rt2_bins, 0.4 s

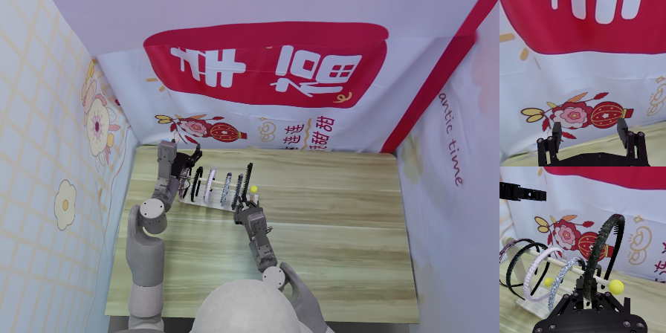R 427 41 223, 92 36 -12, 37 -93 2, 8. L 566 217 296, 95 -16 -27, -17 -99 -2, 71. Camera 60 4 1258, 42 2 -91, 3 -100 0

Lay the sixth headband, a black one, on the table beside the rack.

0 125 84 128 136 130 124 255 128 128 128 128 128 128 0
